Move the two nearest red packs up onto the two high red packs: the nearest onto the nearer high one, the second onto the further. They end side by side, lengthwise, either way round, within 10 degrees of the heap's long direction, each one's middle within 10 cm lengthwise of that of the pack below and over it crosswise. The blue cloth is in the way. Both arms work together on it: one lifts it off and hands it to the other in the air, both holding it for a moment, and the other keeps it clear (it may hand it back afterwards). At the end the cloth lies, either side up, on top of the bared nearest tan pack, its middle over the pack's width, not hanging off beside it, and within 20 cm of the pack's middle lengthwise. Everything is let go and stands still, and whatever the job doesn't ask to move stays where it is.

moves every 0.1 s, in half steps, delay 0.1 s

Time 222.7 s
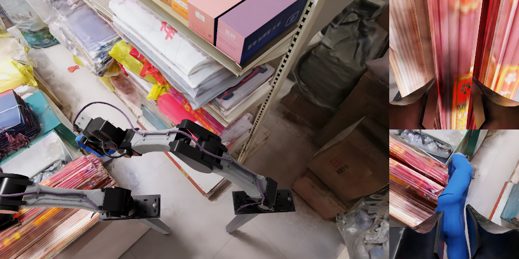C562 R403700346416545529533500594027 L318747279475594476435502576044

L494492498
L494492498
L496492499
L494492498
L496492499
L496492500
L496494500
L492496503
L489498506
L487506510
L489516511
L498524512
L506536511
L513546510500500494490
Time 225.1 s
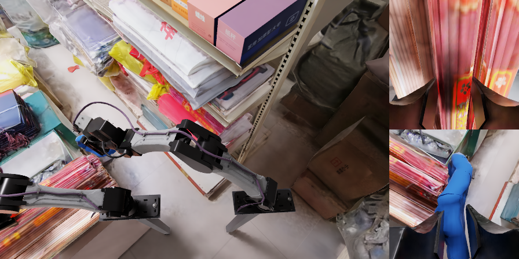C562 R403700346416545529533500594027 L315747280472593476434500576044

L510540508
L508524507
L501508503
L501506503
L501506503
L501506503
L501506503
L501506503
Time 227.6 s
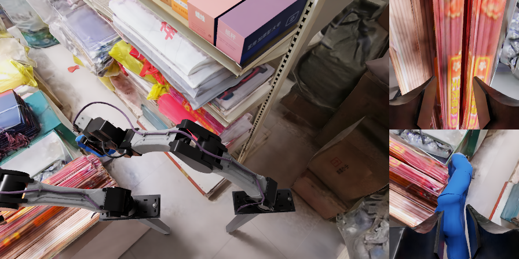C562 R403700346416545529533500594027 L313731281469592476435498576051

L568376535502518484509
L585384546503526482509
L609400557503532475506
L627416560503536469506
L624422563505536470505
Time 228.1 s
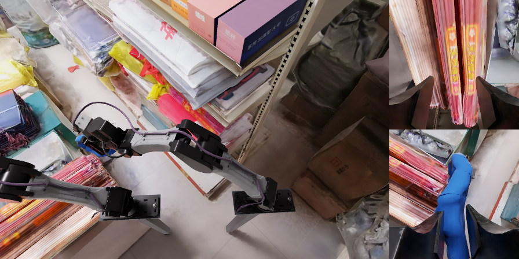C562 R403700346416545529533500594027 L320712289469592478443500582061

L617428558506534472500
L598446536505526476500
L612438544504530474506
L626426557505536472506
L634420565505538472509
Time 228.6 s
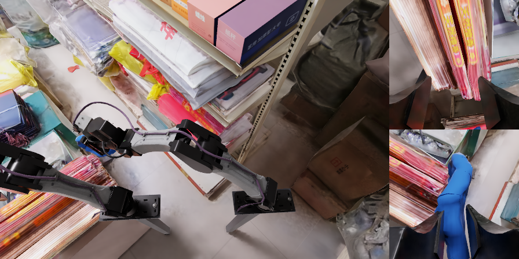C562 R403700346416545529533500594027 L331702301472595483458503591068

L631418562506536472505
L625428549505532472500
L607452522502524473500
L607456522503524471505
L611452528502526473505
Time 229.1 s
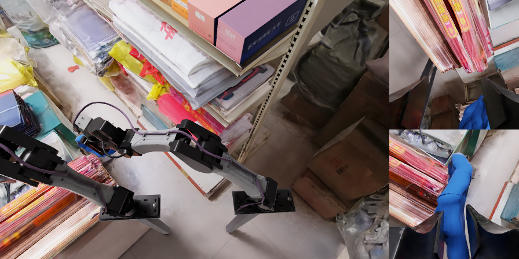C562 R403700346416545529533500594027 L343691314475596490476504597075

L620442538502528473500
L607444529503524475500
L607446529503524475500
L608450527501526475500
L613446535501528475500
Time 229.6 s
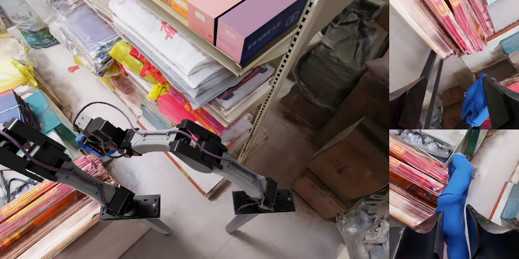C562 R403700346416545529533500594027 L354687323480598493489505599079

L601446527502524479500
L601446527504524480507
L601446527504524480507
L609448534502528477500
L598452525502524479500
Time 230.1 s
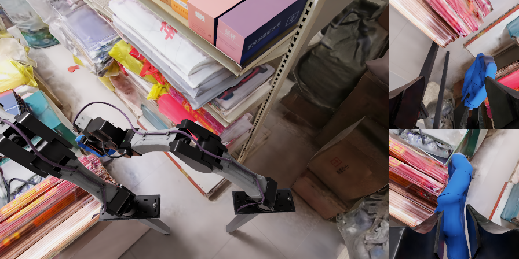C562 R403700346416545529533500594027 L365683333485599495504505600085

L598456523504522480500
L598458523504522480500
L604458525502522479500
L598462519502520479500
L588464511502516479500
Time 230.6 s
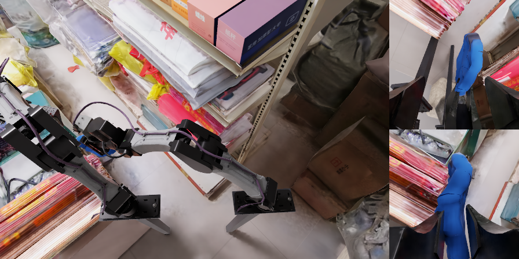C562 R403700346416545529533500594027 L377682345489599498520504598085

L577466502501512481500
L572466498501510481500
L568468496498508482500
L565468493498508482500
L558468488498506482500
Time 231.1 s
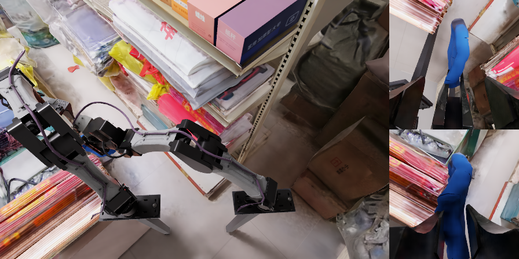C562 R403700346416545529533500594027 L384682351492600500529502596085

L551470484498504484500
L550472481498502484500
L552474482498504484500
L553474484496504481500
L551474484496504481500
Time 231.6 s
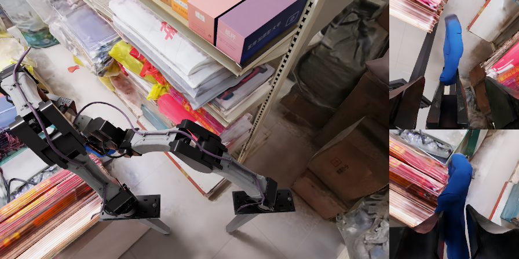C562 R403700346416545529533500594027 L387681353493600501531501595085

L547474480496504483500
L544476476496502483500
L541478473496502483500
L541478471496500483500
L541478471496500483500
L541478471496500483500
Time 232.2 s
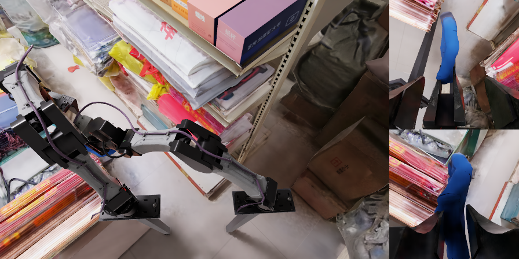C562 R403700346416545529533500594027 L388681355494600502533500595085

L537478471495500485500
L530480473494500489500
L522482476495500492500
L514488482495500496500
L506496490
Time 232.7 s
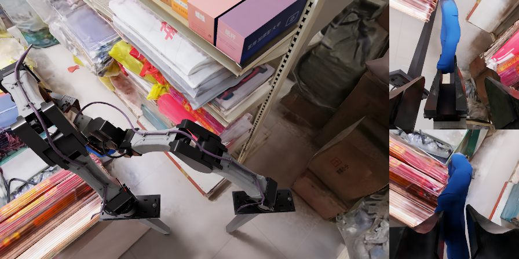C562 R403700346416545529533500594027 L392679352500600500533500595085

hold
hold
L497502501
hold
L497502501
L496502500
L496502500
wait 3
L497510501499500497500
L497518501498500493500
L496540500495500485500
L494564500492502477500
L495590496489502468500
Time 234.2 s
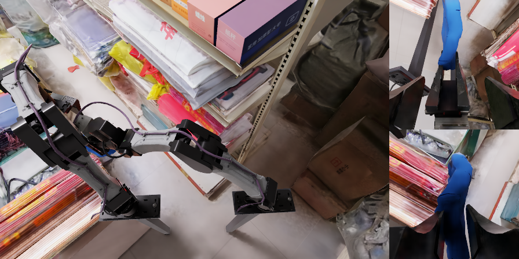C562 R403700346416545529533500594027 L393679351502600499533500595085

L496600494490502466500
L500592496493502469500
L503568497496502477500
L507560498496502481500
L510556497498502482500
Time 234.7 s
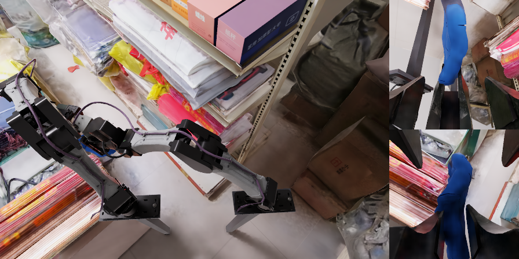C562 R403700346416545529533500594027 L392691350516598493533501595085

L511560494496502481500
L511560494494502483500
L509556493496500483500
L509550493497500486500
L512546492497500486500
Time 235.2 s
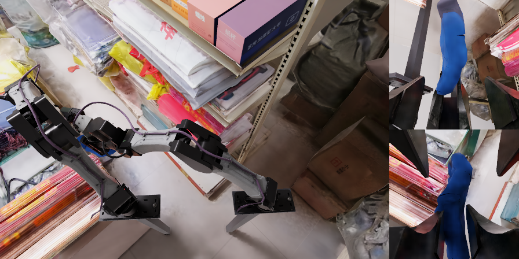C562 R403700346416545529533500594027 L393696350521597492533501594085

L510546491495500485500
L510548491495500485500
L510546491495500485500
L510538491496500488460
L510532491496500488460
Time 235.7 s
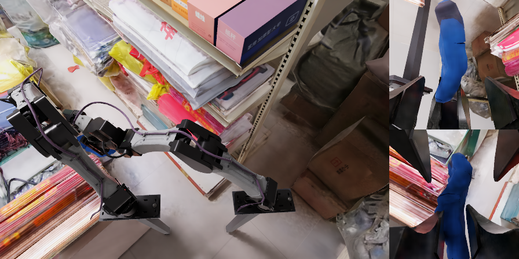C562 R403700346416545529533500594027 L394700350523597491533500594078

L510530491496500488460
R500500496 L509530493498500489460
R499500491 L511530494498500489460
R494498483499494502490 L511526498497500490477
R489494483500494504490 L507520498498500495477
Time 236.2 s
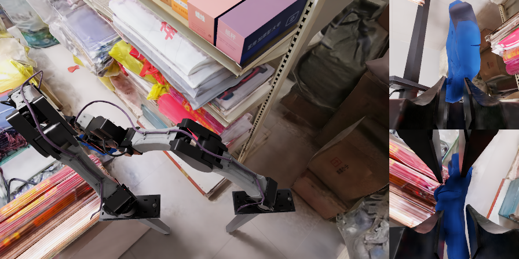C562 R404701348418547532536500593027 L394701349526596491533500594024

R487486484500494506490 L504512501499500497477
R484482487502494507490 L499506502
R484480487502494507490 L499504502
R484480487502494507490 L499504502
R483480489501494509490 L499504502
R485480490502494507490 L499504502
R485480490502494507490 L499502502
R486480492502494507490 L497502503
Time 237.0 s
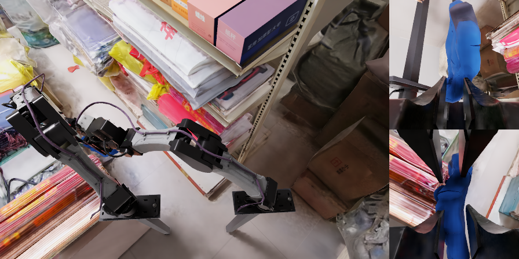C562 R405702348419549531536500593027 L395703348529595490533501594024

R485480494502496507490 L499502504
R487480495502496507490 L499502504
R487480495502496507490 L499502504
R487480495502496507490 L499502504
R487482495502496507490 L499502504
R487482495502496507490 L499502504
R487482495502496507490 L499502504
R487482495502496507490 L499502504
R489482496502496507490 L499502504
R488482498502498507490 L498500506
R490482498502498507490 L500500506
R490482498502498507490 L500500506
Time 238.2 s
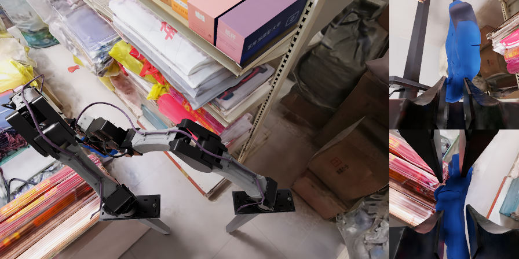C562 R405703347418549530535500594027 L394703348528595489532501595023

R490482498502498505490 L500500506
R492482499502498505490 L500500506
R492482499502500505490 L502500507
R492482499502500505490 L502500507
R492482499502500505490 L502500507
R491484501502500505490 L502500507
R492484499502500505490 L502500507
R493484502502500505490 L502500507
R493484502 L502500507
R493484502 L503500510
R493484502 L503500510
R493484502502500507490 L503500510
R493484502502500507490 L503500510
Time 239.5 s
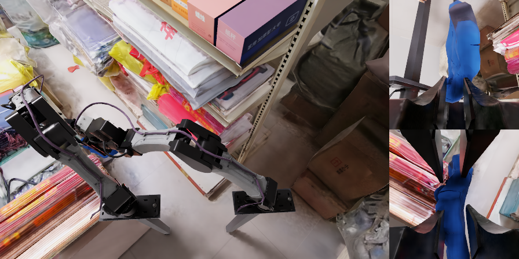C562 R404702347418549530534500594027 L394703347528595489533502595023

R493486502502500507490 L503500510
R495486502502500507490 L503500510
R495486502502500507490 L503500510
R494486504502500507490 L503500510
R495486502502500507490 L503500510
R495486502502500507490 L503500510504500500539
R495486502502500507490 L503500510504500500539
R494486504502502505490 L503500510503500499531
R516506525500510496490 L510496508
R517508528498512495490 L510496508
R517508528498512495490 L509494510
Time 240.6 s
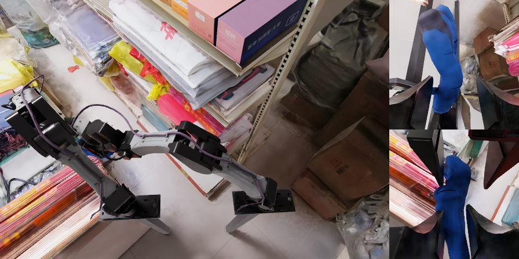C562 R401700343414544526529500596027 L393704347527596488533502594062

R516508525498512495490 L509494510
R516508525498510495490 L508494507
R515510521498510495490 L509494505
R514510518498510495490 L506492502
R514510514498508495490 L505492498
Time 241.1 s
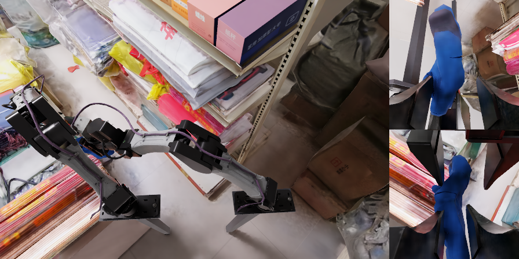C562 R401699345414544527530501595027 L394704349528596491533500594062

R513510511500506494490 L504494495
R512510509500504494490 L503494493
R510512508500504494490 L502494490
R510512506500504494490 L502494490
R509512505 L502496490
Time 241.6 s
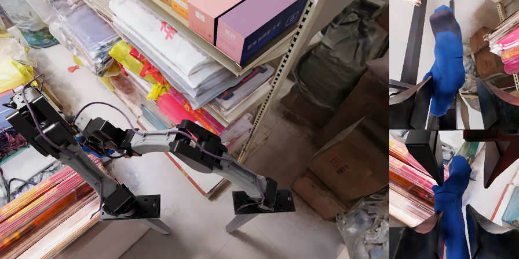C562 R402699346415544528532501595027 L394704350528596492532499595062

R509512505 L502496490
R507512505 L499496491
R507512505 L499498491
R505514504 L499498491
R505514504 L499498491
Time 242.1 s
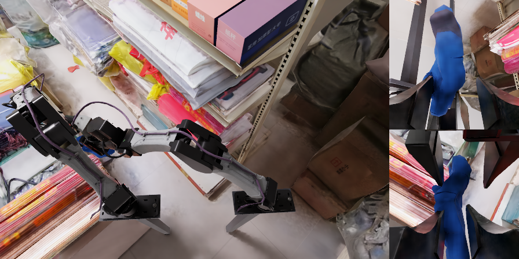C562 R402699346415545528532501595027 L394704350528596492532499595061

R505514504 L499500491
R505514504 L499500491
R505514504 L499500491
R506514502 L499500491
R506514502 L498500493
R506514502 L500500494
R506512502 L500500494
R506512502 L500500494
R506512502 L500500494
R504512501 L500498494
R504512501 L501498496
R504512501 L501498496
R504512501 L501498496
R504512501 L501500496
R504512500
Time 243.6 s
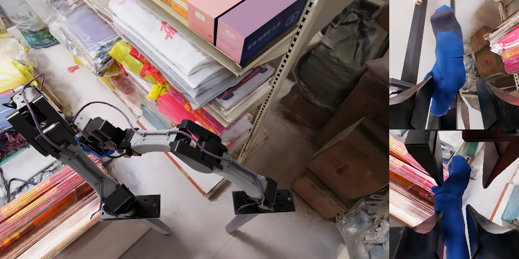C562 R402699345415545528532501595027 L394704350528595491532499595061

R504512500
R503512499
R503512499
R503510499
R504512500
R503512499 L502504494
R503510499 L503510493
R503510499 L504514491
R502510501 L506518490
R501506503 L504518491
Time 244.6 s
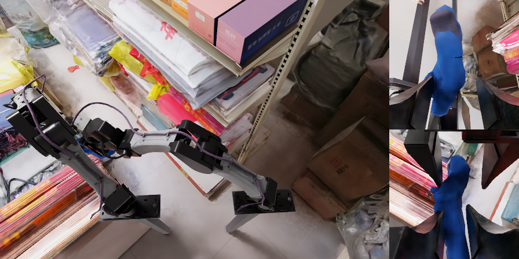C562 R402699345416546528532501595027 L395705348528595489533501594061

R499502504 L501514496
R497496507 L498508499
R495494509502500505490 L497506501503500503460
R495494507502500505490 L497506501503500503460
R493494502500498506490 L499504504506498502460
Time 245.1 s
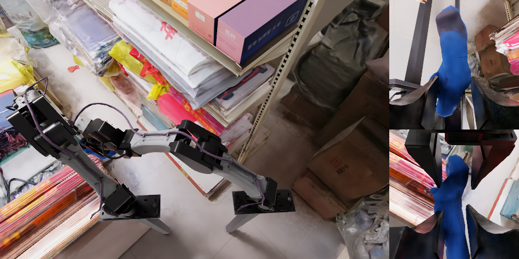C562 R404701346417548530534500594027 L395706347528595487534502594039

R490492494500496506490 L499502508506498502468
R488490493502496507490 L497500507506498502468
R487488495502496507490 L496498509506498502468
R487488495502496507490 L497498507506498502490
R487486495502496507490 L497496507506498502490
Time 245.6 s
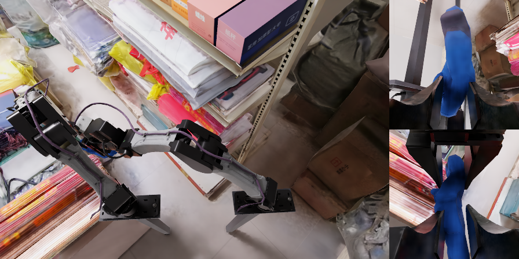C562 R404702346418549530534500594027 L396707346529595487534502594033

R489486496502496507490 L497496507506498502490
R491486496500498506490 L499496508
R493488497 L500498506
R493490497 L502500505
R494492498 L502502505
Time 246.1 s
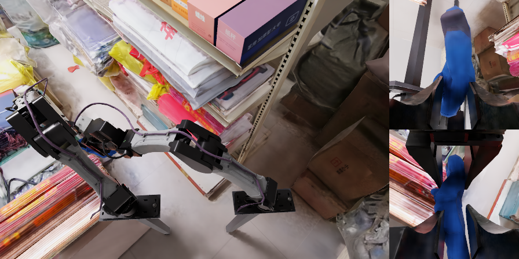C562 R404701346417547530533499594027 L395707347527596489534501594033

R494492498 L502502505
R494490498 L502500505
R494492498 L500500504
R496490500
R496492499
R496492499
R496492499
R496492499
R496492499
R496492499
R496492499
R496492499 L497494501
R496492500 L495488502
R496494499 L495482502
R496494499 L492474503
R499496497 L495478502
L497484501
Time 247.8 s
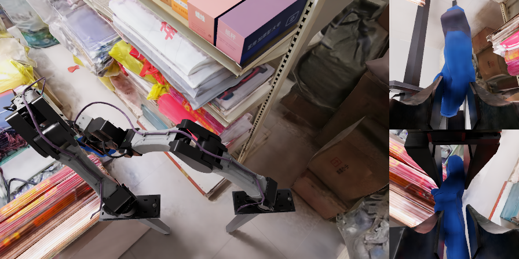C562 R403700347416545530534500594027 L394705348527596491533500594033

R502506494 L501488498
R505506493 L501490498
R504506495 L501490498
R504506495 L501490498
R504508495 L501490496
R507510494 L501494496
